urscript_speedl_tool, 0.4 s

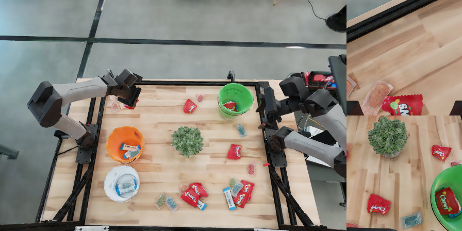R 361 838 363, -67 74 3, 4 -1 100, 74. L -224 974 506, 22 92 32, 88 -5 -47, 38. Camera 1045, -1 91 41, 100 1 0

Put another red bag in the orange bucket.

speedl(in_tool([0.000, 0.000, 0.000, 0.00, 0.00, 0.00]), a=5) # right
rq_move(1) # right
speedl(in_tool([0.052, 0.058, -0.141, -0.15, 0.20, 0.06]), a=5) # left
rq_move(140) # left
